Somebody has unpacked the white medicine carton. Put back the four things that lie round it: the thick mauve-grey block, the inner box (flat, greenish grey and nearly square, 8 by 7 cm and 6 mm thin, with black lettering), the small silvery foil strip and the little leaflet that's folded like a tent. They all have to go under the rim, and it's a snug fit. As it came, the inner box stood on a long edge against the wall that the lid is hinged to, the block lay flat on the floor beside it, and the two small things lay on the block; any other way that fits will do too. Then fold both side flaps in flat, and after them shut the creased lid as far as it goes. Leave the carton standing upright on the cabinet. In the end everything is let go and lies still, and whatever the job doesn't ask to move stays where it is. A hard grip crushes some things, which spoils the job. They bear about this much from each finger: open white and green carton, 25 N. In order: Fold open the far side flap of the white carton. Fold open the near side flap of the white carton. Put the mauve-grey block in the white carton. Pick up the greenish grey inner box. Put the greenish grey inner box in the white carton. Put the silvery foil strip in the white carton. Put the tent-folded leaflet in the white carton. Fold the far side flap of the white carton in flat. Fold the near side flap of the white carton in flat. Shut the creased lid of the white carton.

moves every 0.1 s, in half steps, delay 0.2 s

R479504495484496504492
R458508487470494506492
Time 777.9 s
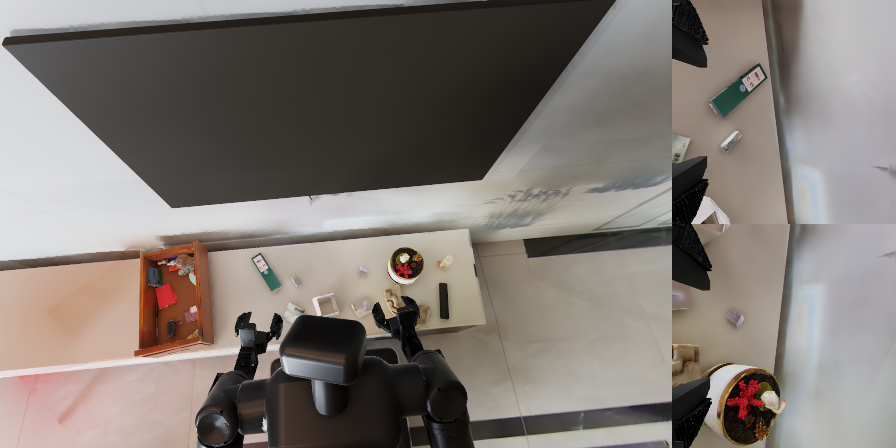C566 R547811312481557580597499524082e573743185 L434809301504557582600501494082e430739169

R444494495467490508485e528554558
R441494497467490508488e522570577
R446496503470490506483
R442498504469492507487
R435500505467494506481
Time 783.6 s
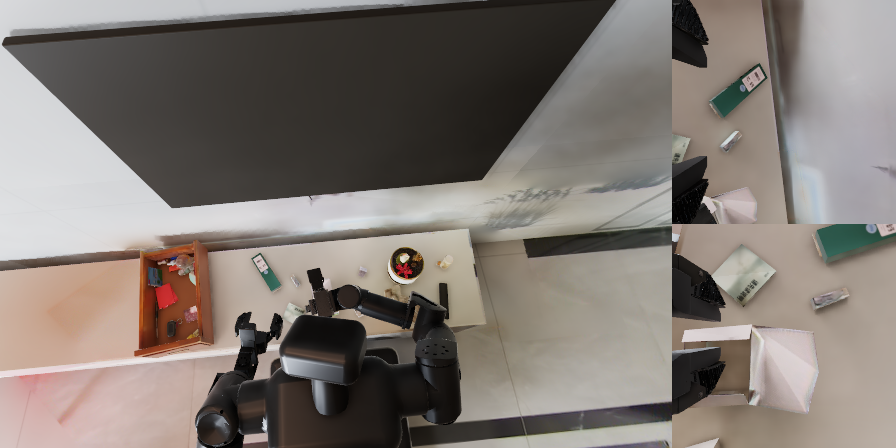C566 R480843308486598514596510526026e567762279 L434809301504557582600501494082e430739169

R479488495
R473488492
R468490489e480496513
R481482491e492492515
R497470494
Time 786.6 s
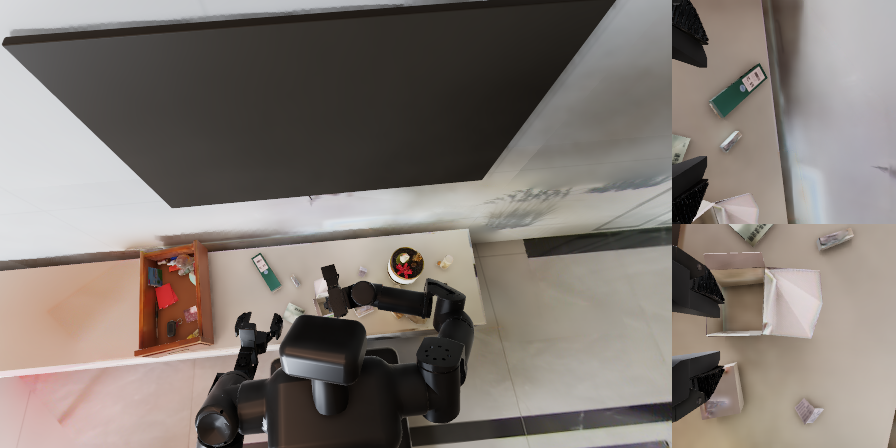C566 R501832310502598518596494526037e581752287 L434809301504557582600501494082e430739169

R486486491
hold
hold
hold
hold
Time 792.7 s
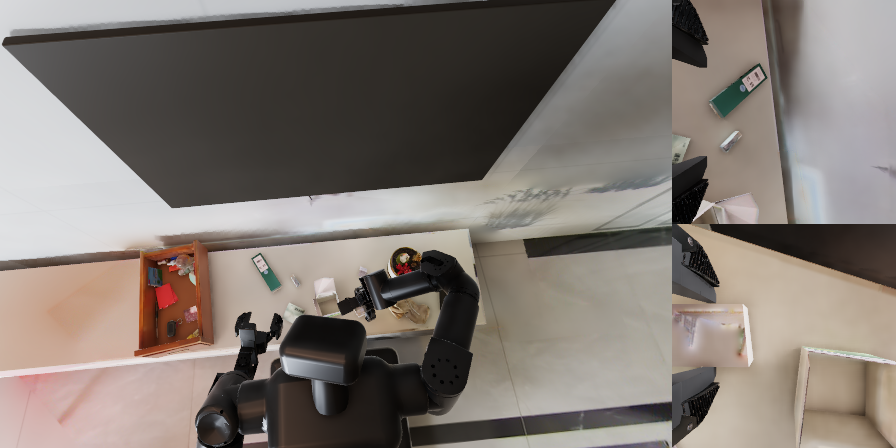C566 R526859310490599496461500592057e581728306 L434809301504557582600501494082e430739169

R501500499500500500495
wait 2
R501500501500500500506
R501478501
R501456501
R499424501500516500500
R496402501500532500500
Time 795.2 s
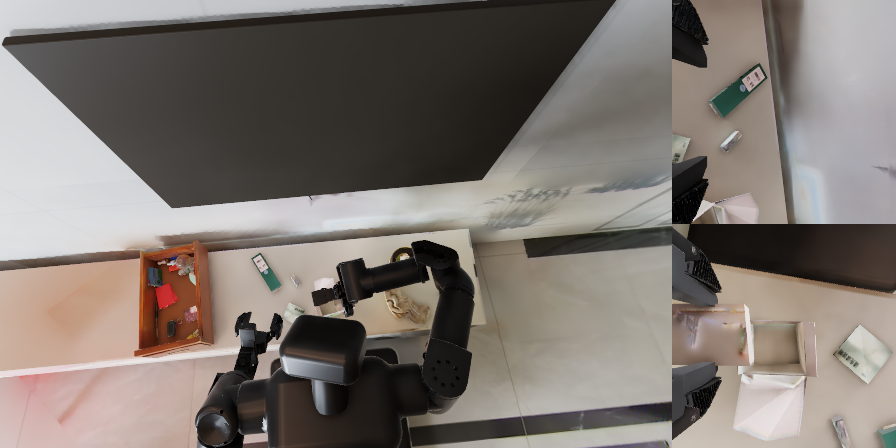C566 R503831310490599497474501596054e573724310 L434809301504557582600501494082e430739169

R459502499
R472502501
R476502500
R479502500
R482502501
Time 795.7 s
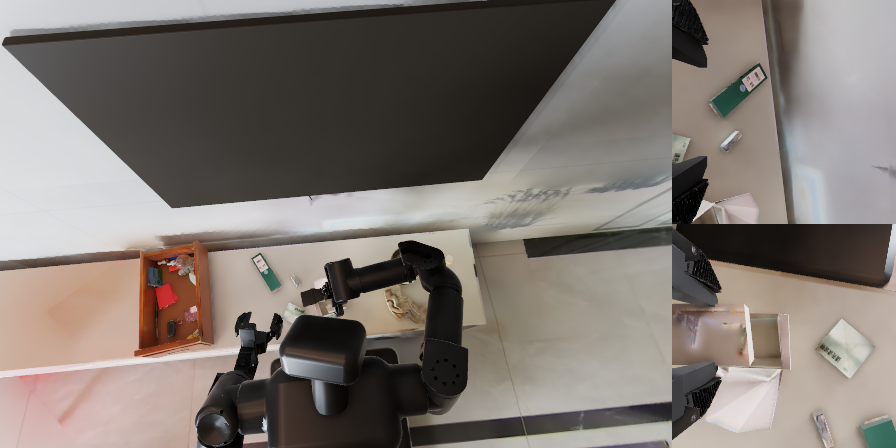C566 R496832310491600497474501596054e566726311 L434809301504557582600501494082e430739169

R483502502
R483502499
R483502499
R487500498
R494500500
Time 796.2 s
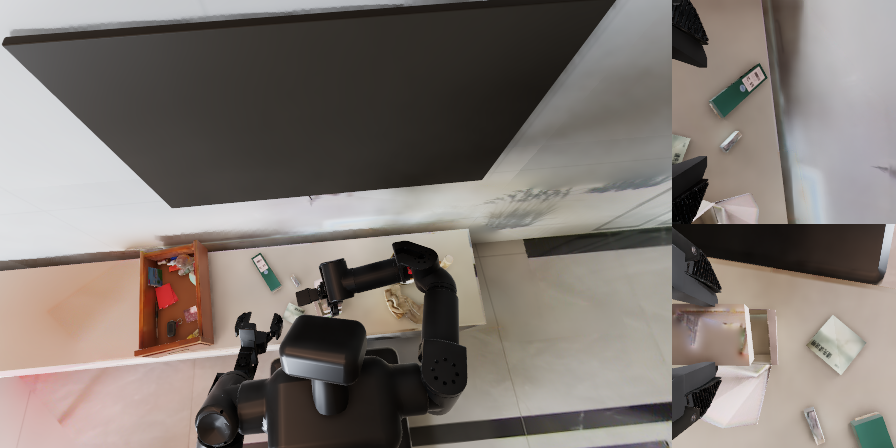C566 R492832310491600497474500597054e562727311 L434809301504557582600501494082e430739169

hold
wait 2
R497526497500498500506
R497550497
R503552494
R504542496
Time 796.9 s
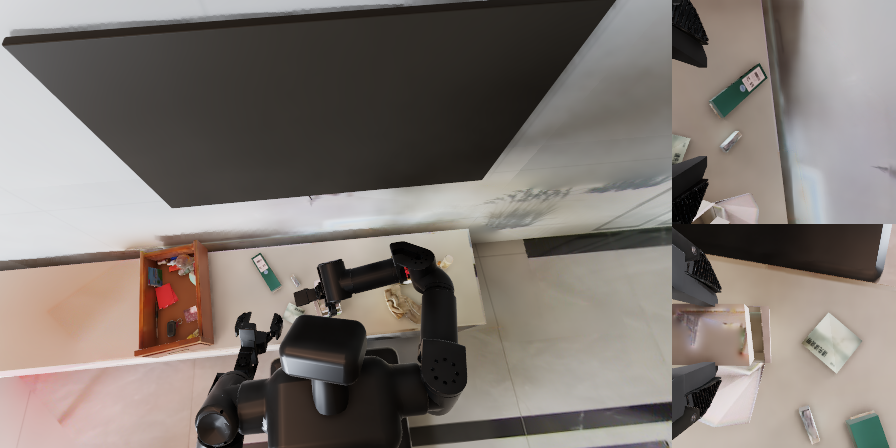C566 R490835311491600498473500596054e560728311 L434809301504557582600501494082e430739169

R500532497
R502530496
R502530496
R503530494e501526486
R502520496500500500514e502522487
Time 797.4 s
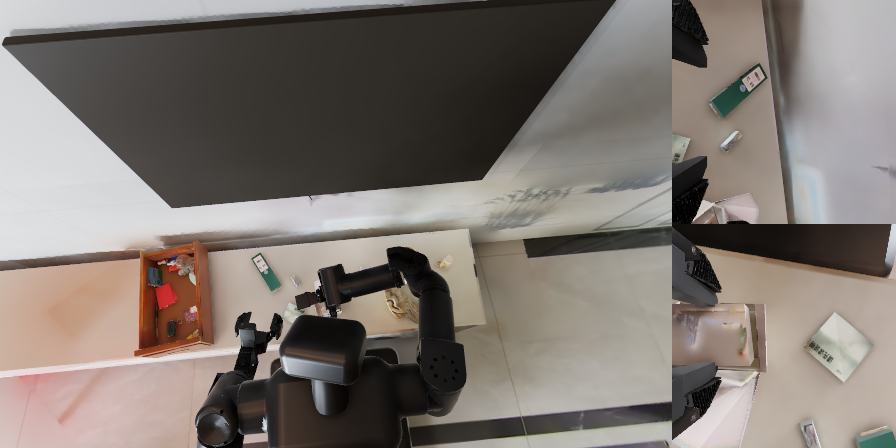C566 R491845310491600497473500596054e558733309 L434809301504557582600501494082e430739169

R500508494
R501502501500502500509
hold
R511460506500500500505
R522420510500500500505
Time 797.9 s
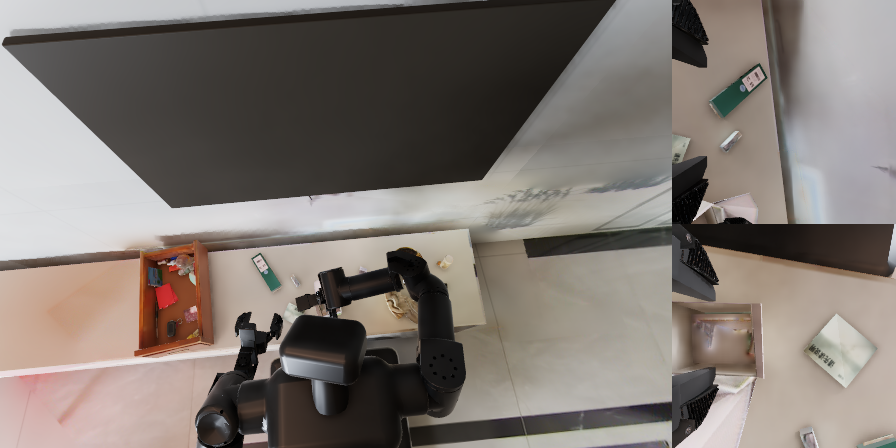C566 R491847309491600497473500596066e559735307 L434809301504557582600501494082e430739169

R533400521501500501516
R544404525501498501514
R532444517501498501511
R507478507501498501505
R499498496
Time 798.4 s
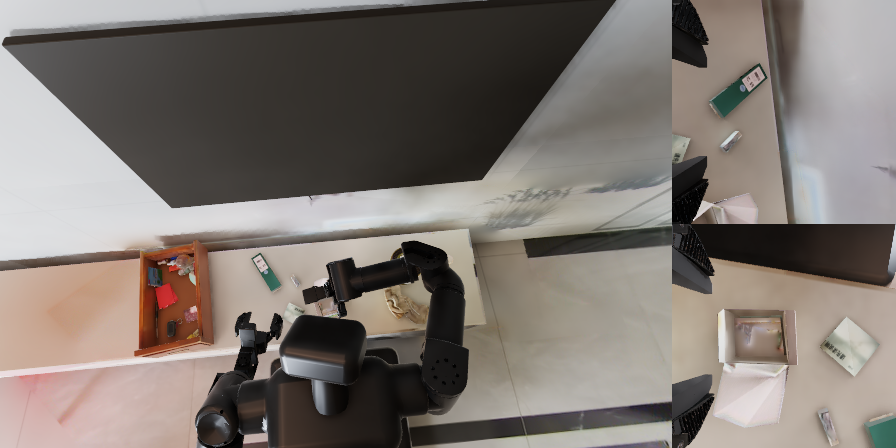C566 R500829313491600497474500596081e568726311 L434809301504557582600501494082e429740169

hold
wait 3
L503512500491508511500
L506526503481514520500
L509524510481520523500e431534546
L511522512481522523500e428536555
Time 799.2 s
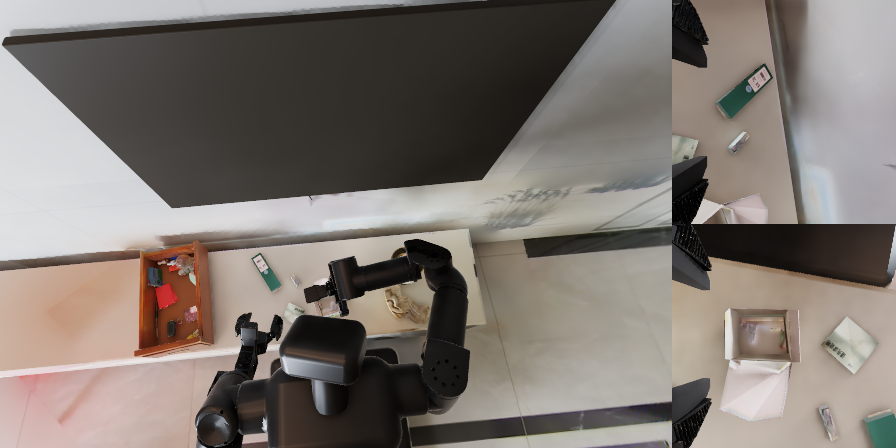C566 R500828312491600497473500596083e570724311 L434812300504562578599506491082e427741171

L509524510479524522500
L511522512481522520500
L509522513482524522500
L512524513481526520500
L511524515482528519500
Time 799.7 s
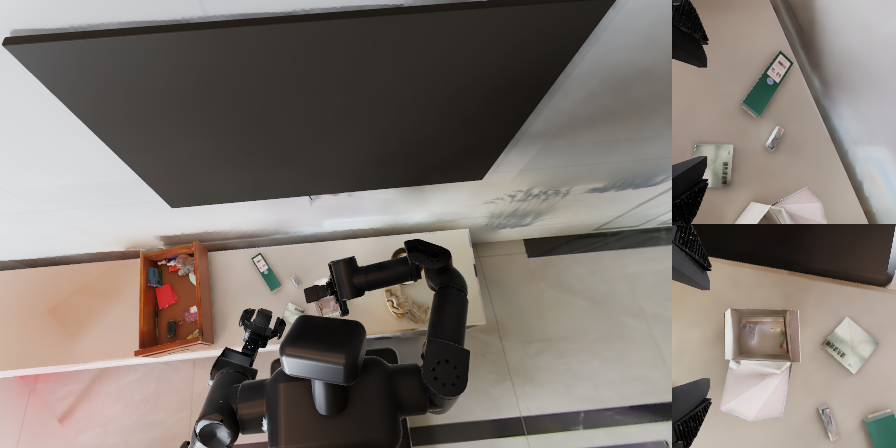C566 R500828312491600497473500596083e570724311 L435820300503577564593521470082e412750185

L509526513482528519500
L508528509482528519500
L509528510481528518500
L508528512482530516500
L508528512482530516500
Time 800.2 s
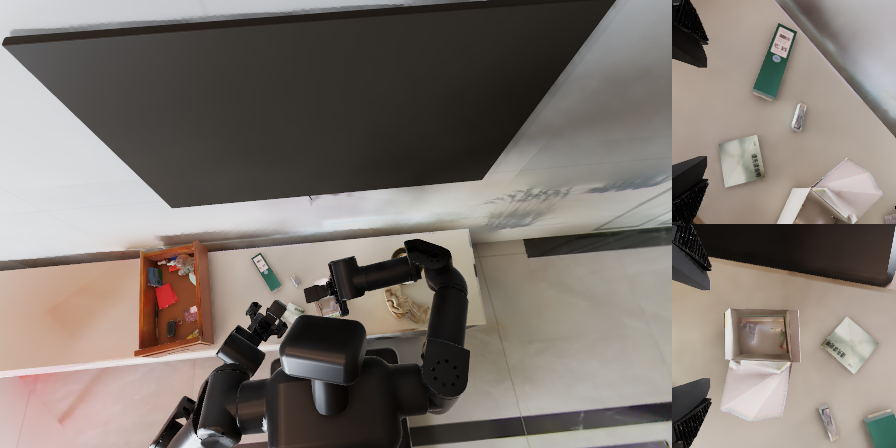C566 R500828312491600497473500596083e570724311 L437827301502588548579528445082e400756207

L505530509482532516500
L508528512482532513500
L504530510484532512500
L504530510484534512500
L505532509484534512500
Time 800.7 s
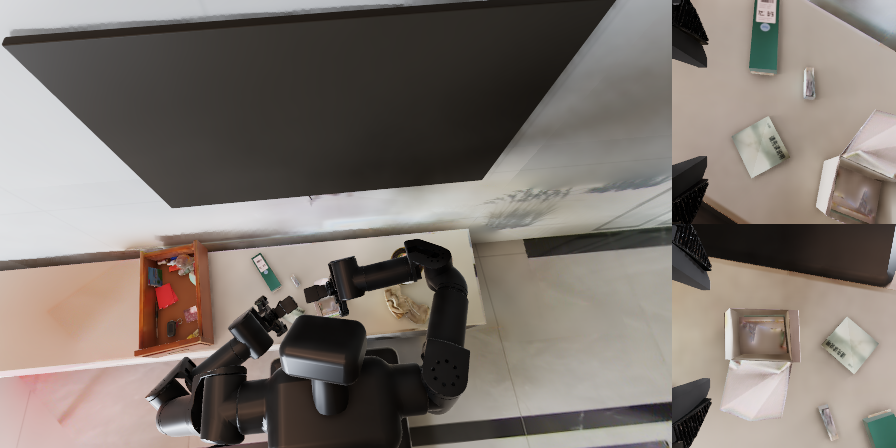C566 R500828312491600497473500596083e570724311 L440835302502595532557525422082e391754230

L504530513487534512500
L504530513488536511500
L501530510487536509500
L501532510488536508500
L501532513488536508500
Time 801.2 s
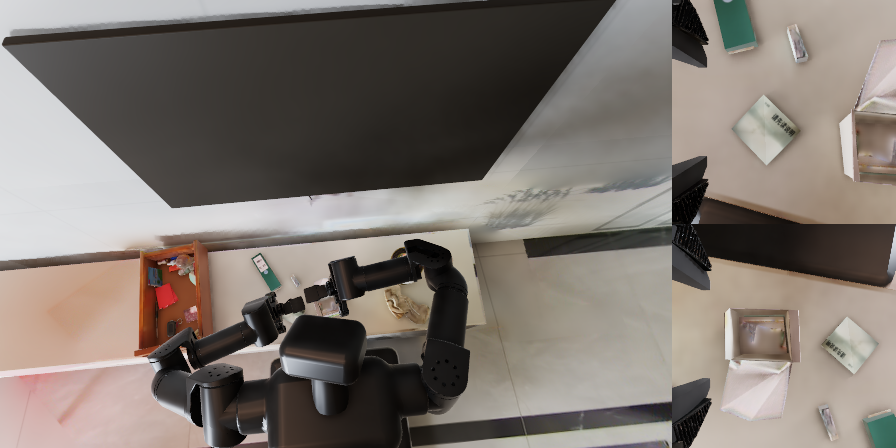C566 R500828312491600497473500596083e570724311 L442844303502599516526515405082e389748251

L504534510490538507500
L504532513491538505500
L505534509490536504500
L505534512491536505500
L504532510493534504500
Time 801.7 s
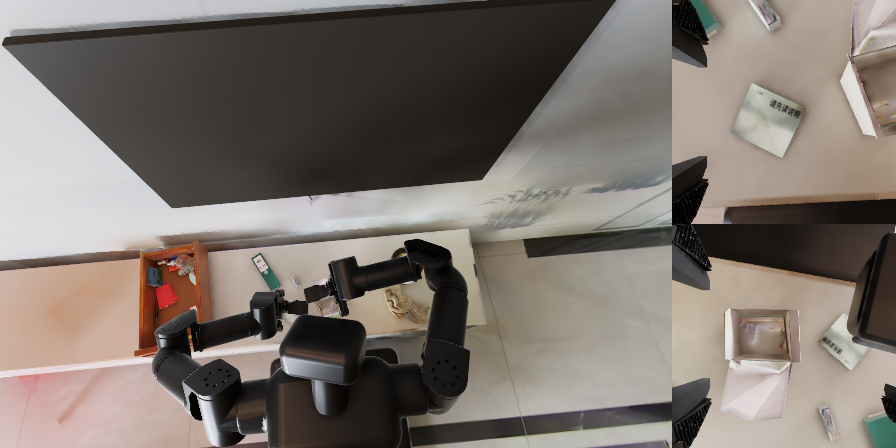C566 R500828312491600497473500596083e570724311 L444852305501600506497506400082e390743262

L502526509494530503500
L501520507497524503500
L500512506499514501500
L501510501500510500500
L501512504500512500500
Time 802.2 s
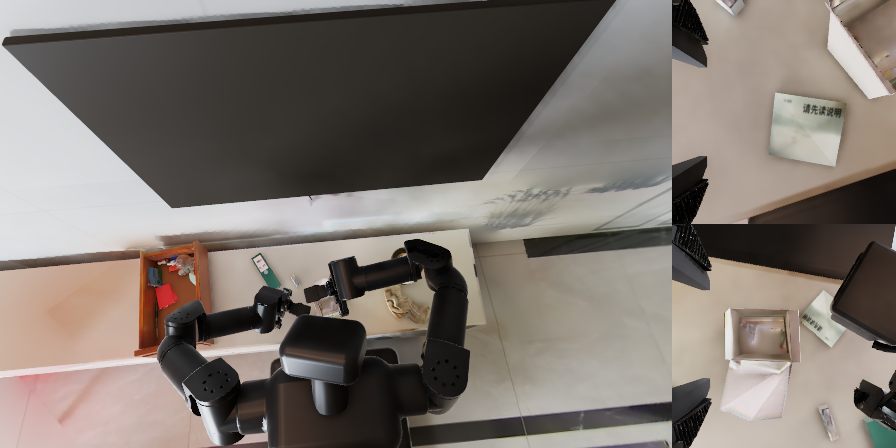C566 R500828312491600497473500596083e570724311 L445859306500600501472501404082e393742269

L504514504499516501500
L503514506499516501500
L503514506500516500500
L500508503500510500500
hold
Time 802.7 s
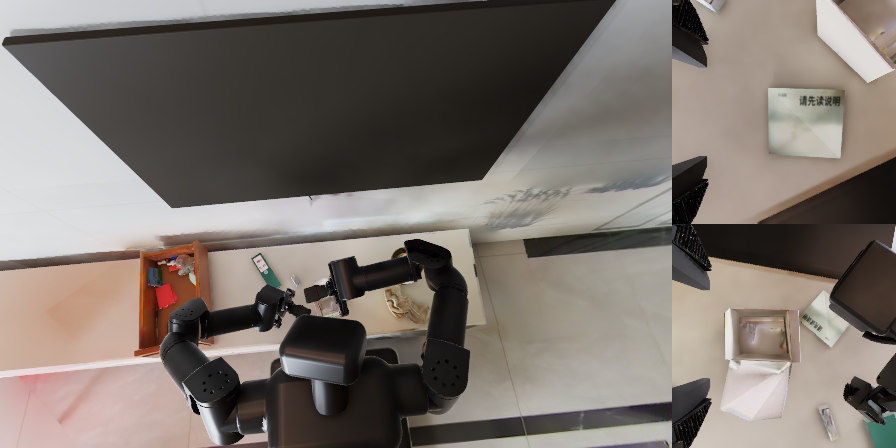C566 R500828312491600497473500596083e570724311 L446862307500600500459500409082e395742271

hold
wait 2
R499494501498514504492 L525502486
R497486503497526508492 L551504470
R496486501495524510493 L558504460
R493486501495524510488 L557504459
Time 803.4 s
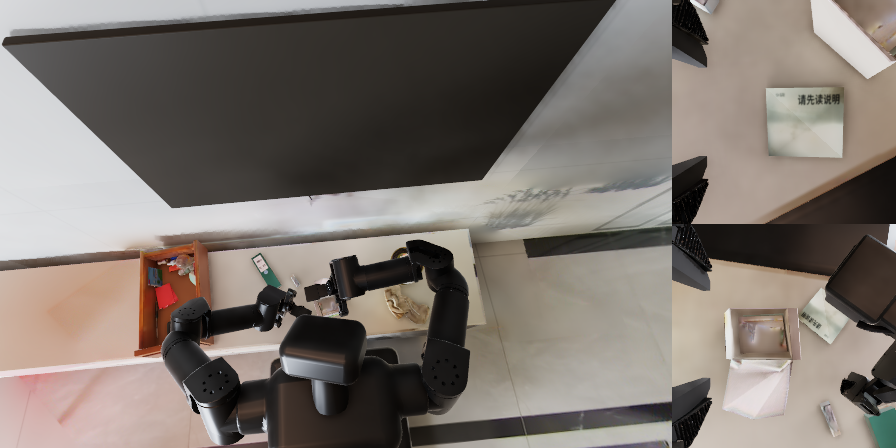C566 R500828313489599497479501598080e571725310 L448863306499600501458500409082e396743271

R496486501494528511491 L560504459
R496488501495524510494e526508487 L558504460
R497488503494528511489e528506486 L531518475
R495484507491534514492 L508530490
R498486510489538515486 L499532496
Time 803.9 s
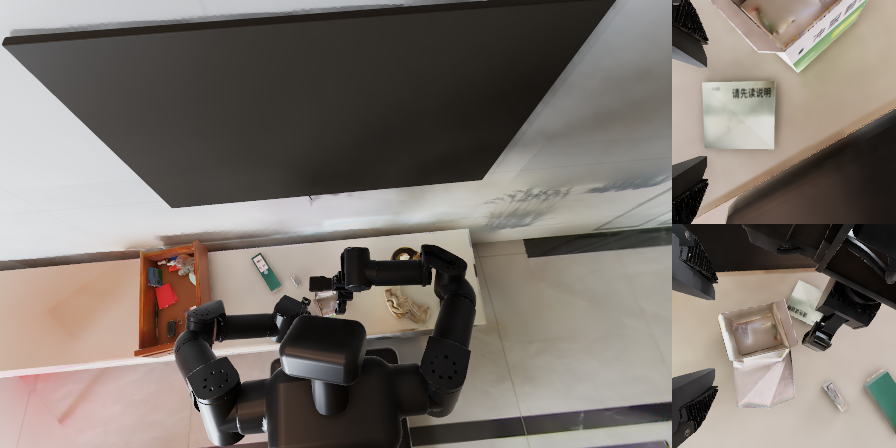C566 R499824312480598496501505600067e579730305 L462864298500600500457500410082e403749271

R494486505489538515489 L502524496
R497486506488538514485 L502510496500498500491
R498486507485538513489e532508476 L502498496500498500491
R498488507485536513485e532504476 L503492497499498499483
R501490507485536513489 L501492499499500499486
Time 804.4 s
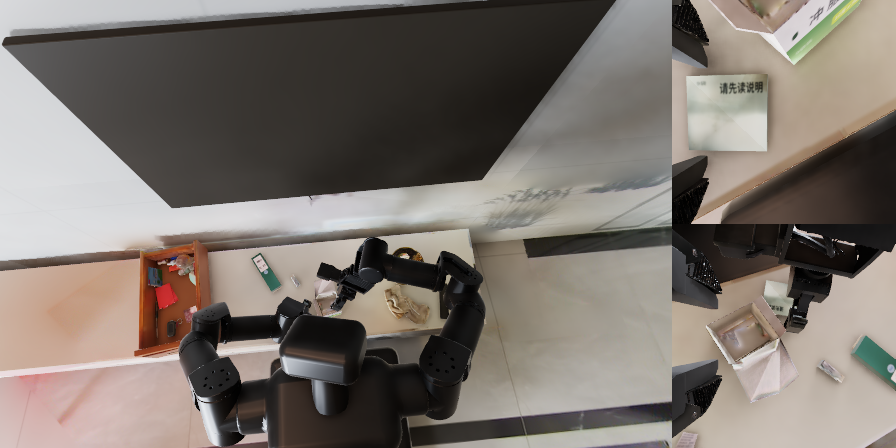C566 R498820313467594494531517594049e587735299 L462869298499600500458500409080e405751271

R501492504482536513485 L499494501500500500489
R501492507481536512489 L499498501500500500493
R501496507490520507493 L497478500500498500493
R501500504499506501500 L497456500500498500493
L500466503
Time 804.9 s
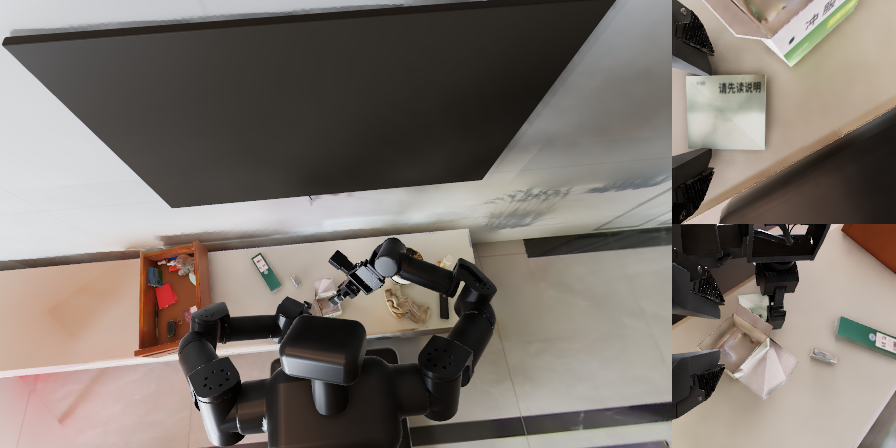C566 R498818314455589493554533578031e594736293 L462867297500600500458500409069e404751271

L501470504500508500490
L497468500500512500490
L498466504503512500490
L497474500500510500490
L499478501500508500490
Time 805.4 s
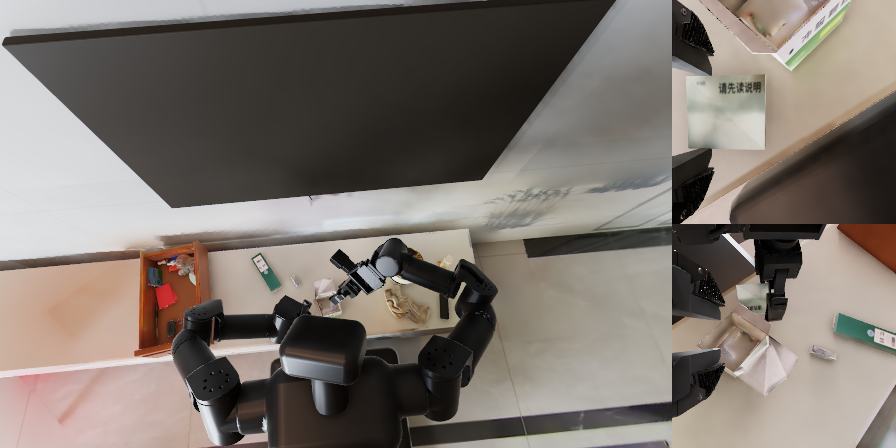C566 R498818314454589494555534577030e595736293 L462857297500600500452500412069e401747272

L497482503500506500490
L500484500500506500490
L499484499500506500490
L499484501500506500490
L499488501
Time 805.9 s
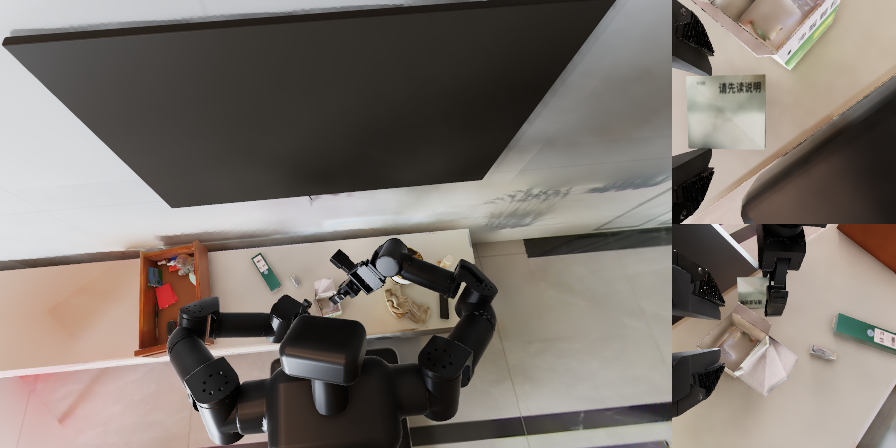C566 R498818314454589494555534577030e595736293 L462853297500600500447500415069e398744274

L499494501
hold
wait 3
L498492510513504491490
L498484521526508481490
L494484517531508480490
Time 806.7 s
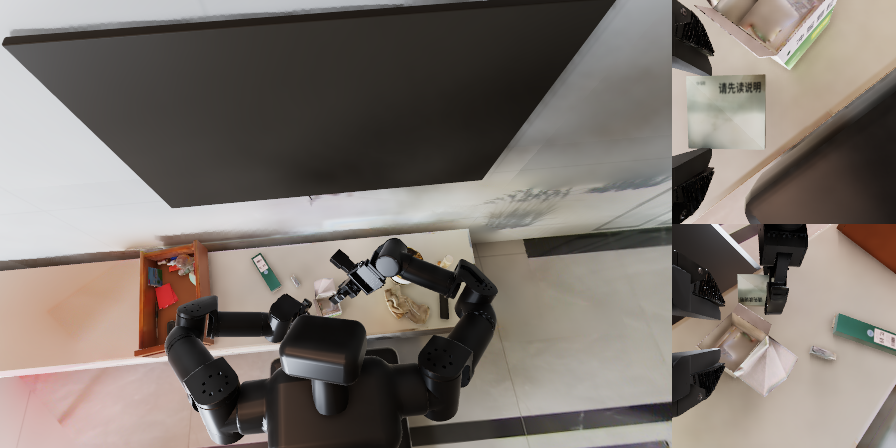C566 R498818314454589494555534577030e595736293 L463851299503600504445505417069e395742272

L494486511528508480490
R486498499 L495486510528508480490
R472498499 L492484515529506482490
R463496498 L495486513529506482490
R464498503 L495486513529508482490
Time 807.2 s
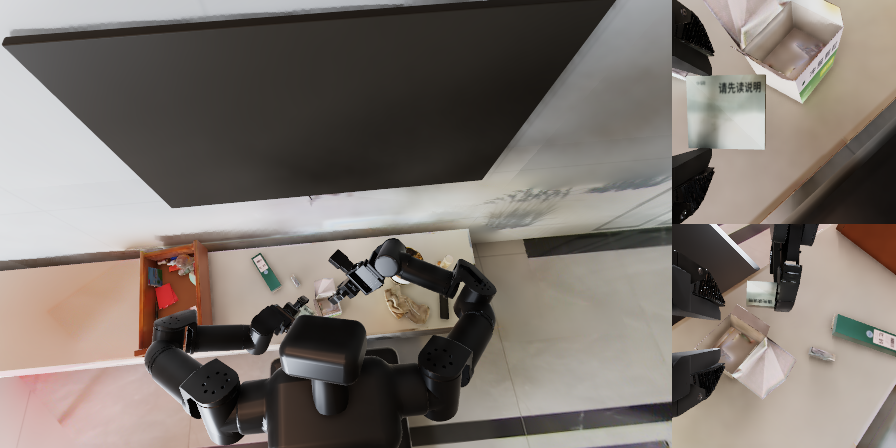C566 R496817314454589493555534577030e593737293 L462846305520594529443535426069e386738263

R465498500 L494486511529508482490
R467500500 L491488514531506483490
R466500501 L491488514531504483490
R466500501 L492488512529504484490
R466500501 L491488514530506486490
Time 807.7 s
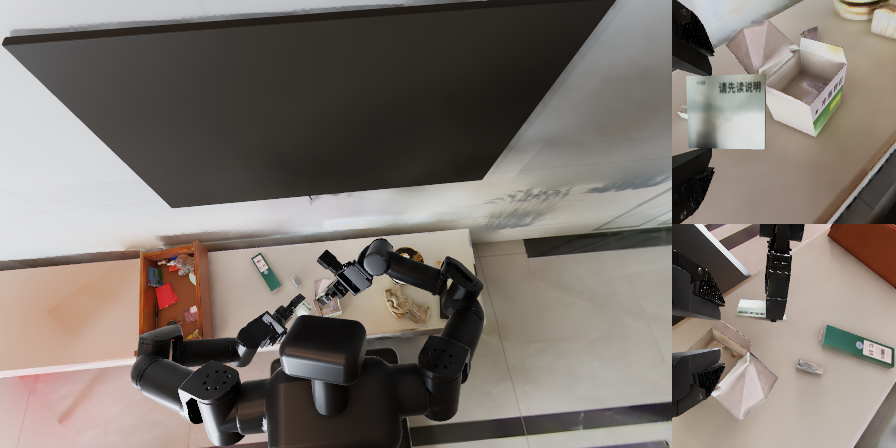C566 R485816314454589493554534577030e585740296 L461840312539574555448567446069e380736253

R467500500 L492486518532506485490
R469504499 L491488517532504485490
R472510499 L491488517532502485490
R484508501 L495496507519502491490
R489510502e486512497 L497498508516502494490
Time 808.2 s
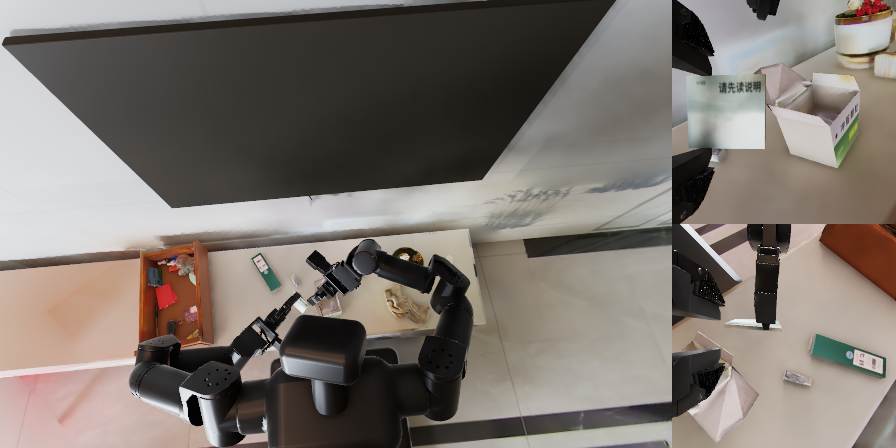C566 R476817313454588493554534577030e578742298 L460835317551548571458586472069e379738249

R489512502e485514495 L501490513520502490490
R486512499 L499492511520502490490
R494508503 L498500504510500496490
R494506503
R492508500
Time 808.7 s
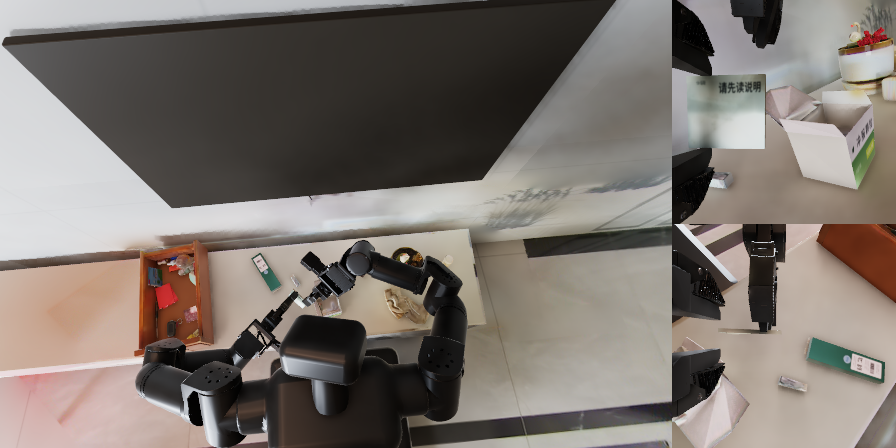C566 R473818313454589493554534577030e575744298 L459833319555535576463592485069e382741248

R489510499
R490512498
R493508498
R499506499
R503504500
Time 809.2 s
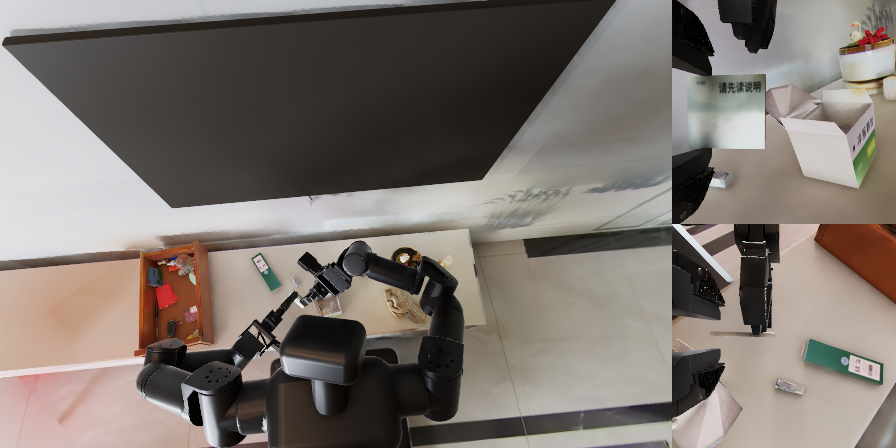C566 R471819313454589494555534577030e572744299 L459833319554534576463592485069e382742248

R503504500
R503504500
R503504500
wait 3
R489520499499502501500
R477540499
R478542493
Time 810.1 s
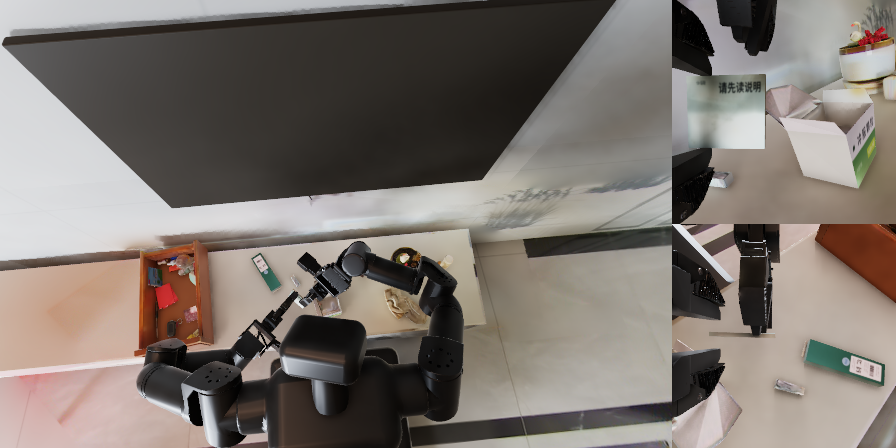C566 R470821313454589494555534577029e571745298 L459833319554534577463592485069e382742248

R483532494
R493514498499502499485
R499502499499502499485
R500496500500500500474
R500496500500500500481
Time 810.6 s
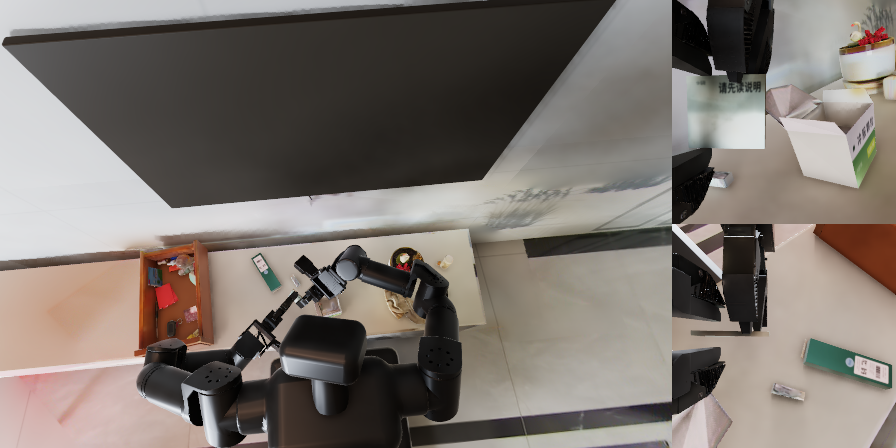C566 R467828313454589493556535576023e567747298 L459833319554534577463592485069e382742248

R500496500500500500490
hold
L500500500500500500514
L500500500500500500510
L500500500500500500508
